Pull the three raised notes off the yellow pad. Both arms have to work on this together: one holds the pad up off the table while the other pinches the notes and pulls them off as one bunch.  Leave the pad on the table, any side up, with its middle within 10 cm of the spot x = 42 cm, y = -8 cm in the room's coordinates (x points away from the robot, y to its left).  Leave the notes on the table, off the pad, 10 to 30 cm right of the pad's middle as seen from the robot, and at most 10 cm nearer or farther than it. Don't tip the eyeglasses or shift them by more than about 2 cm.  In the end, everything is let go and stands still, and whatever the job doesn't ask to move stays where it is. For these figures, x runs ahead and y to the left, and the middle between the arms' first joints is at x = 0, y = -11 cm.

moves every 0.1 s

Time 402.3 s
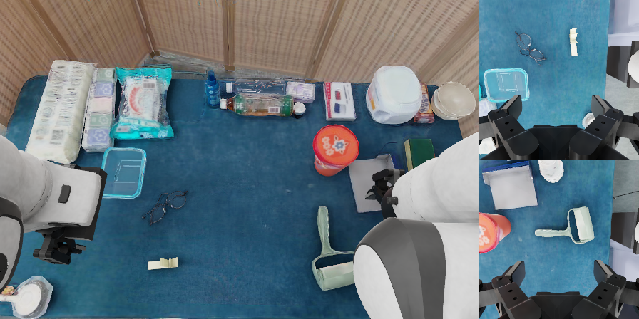C569 R560636272502600502497502400085e555552153 L435637274499600500495500400085e431552155

R493505502501496501489 L500511497500499498463
R486509504501492502489 L501521493500499495463
R476515506502487503492 L501535489500498492466
R469522507503483504500 L502545484500497489476
R466526508503482505500 L503550482501498488485
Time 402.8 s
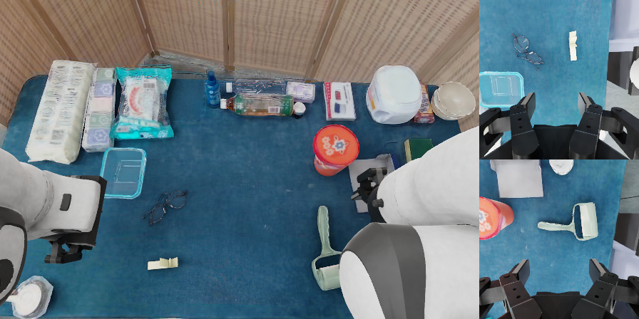C569 R555637274500600504506504400074e557552153 L434644272503600499497499400054e430552155

R466528507503481505500 L504551481501498487494
R466528508503481505500 L505550481501498487500
R466528508502481505500 L505549481502499487500
R466528508502481505500 L506549482502499487500
R466528508502481505500 L506550482501499487500
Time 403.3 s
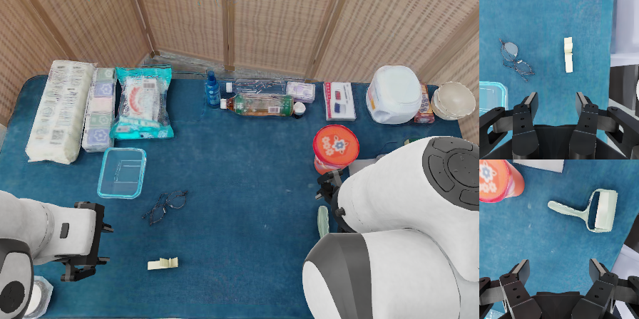C569 R542646277495600507531509405074e561550159 L434663265519598501502501400047e428552156

R467528508503481505500 L506550483501499487500
R467528508503481506500 L507551484500498488500
R467528508502481506500 L507552485500498488500
R468527507502481506500 L505552486500498489500e569480571
R468527508502481505500 L503555488500498490500e564481582
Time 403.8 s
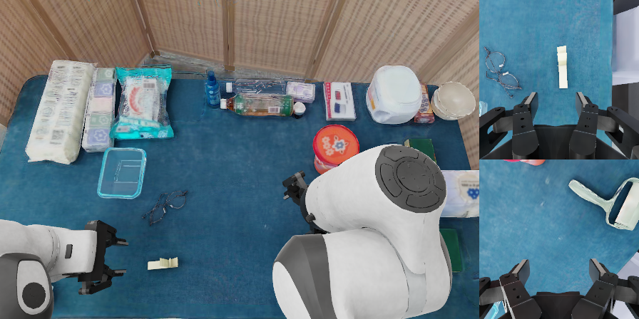C569 R531653280489599509550514414074e562547166 L438677261534594503505501400047e432549164

R469527508502481505500 L504558489500498490500e535483589
R471526507502483505500 L507557490500499490500e504486591
R477522506502486504500 L507549490498500492500
R481519506502487504500 L508540493498500494500
R484516505502487504500 L508531498498500495500
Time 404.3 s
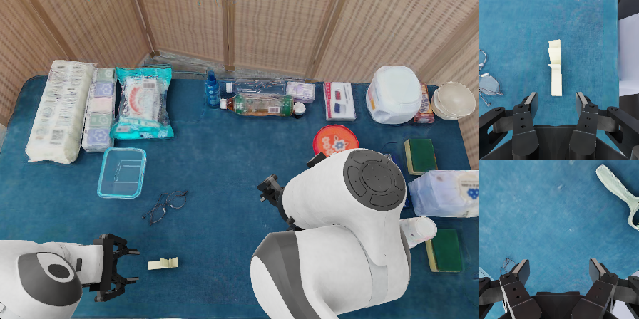C569 R521660282482598509566519427074e562545176 L441694257544589505508501400047e439545188

R486514505502488504500 L509524503499500496500
R488512505501489503500 L509521505499501496500
R489511505501491503500 L509518505500501497500
R491509505501492502500 L508516504
R491508506501492503500 L507515502
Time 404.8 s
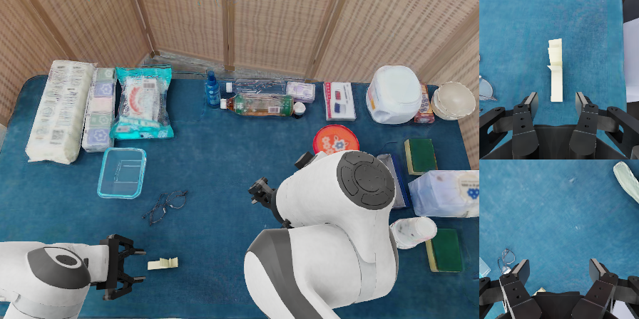C569 R517663282479597508574521436074e562545180 L443699257548588505509501400047e435545199

R491508506501492503500 L507515502
R491508506501492503500 L507515502
R492508506501493502500 L506513502
R494507505501495502500 L504511501
R495506505501497501500 L503509501
